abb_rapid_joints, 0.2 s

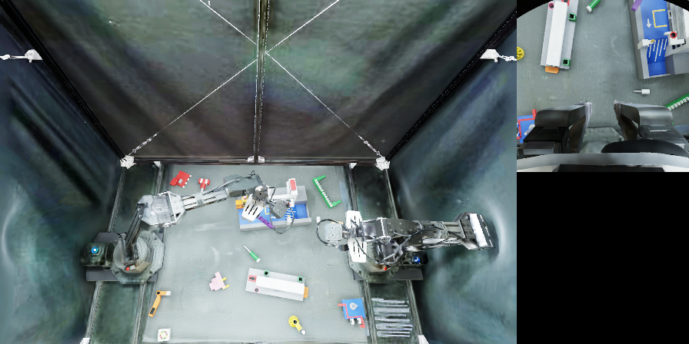R joints 1 -42 29 -3 84 3, 6 -266 263, 6 28 -96, 100 -3 6, 24. L joints 21 29 -24 -9 87 48, 139 8 140, -17 -2 -99, 87 -47 -14, 11. Camera -204 28 1219, 43 -3 -90, -1 -100 3
T_ROB_R: MoveAbsJ [1.1,-41.7,29.4,-3.4,84.4,3.1], vmax, fine, tool0;
T_ROB_R: g_MoveTo 24.5;
T_ROB_L: MoveAbsJ [20.6,29.2,-23.8,-9.4,86.9,47.9], vmax, fine, tool0;
T_ROB_L: g_MoveTo 11.3;

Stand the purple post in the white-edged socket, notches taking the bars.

T_ROB_R: MoveAbsJ [-0.1,-43.7,32.3,-0.1,82.8,0.4], vmax, fine, tool0;
T_ROB_R: g_MoveTo 24.3;
T_ROB_L: MoveAbsJ [17.4,31.6,-28.9,4.6,88.4,56.9], vmax, fine, tool0;
T_ROB_L: g_MoveTo 0.0;
